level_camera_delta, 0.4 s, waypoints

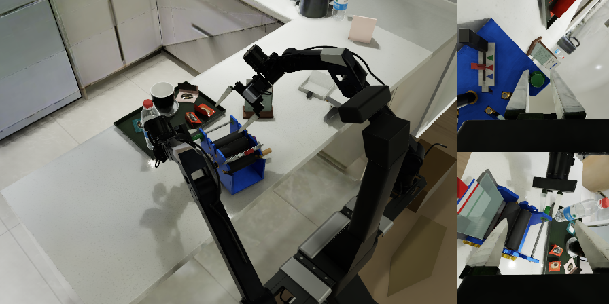R 2 931 961, -71 57 -41, -70 -52 49, 98. L -110 1023 961, 42 47 77, -41 -66 63, 29. Camera 1148, 0 75 66, 100 0 0

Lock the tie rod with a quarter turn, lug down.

R500500500500500500501 L501502498499500499471
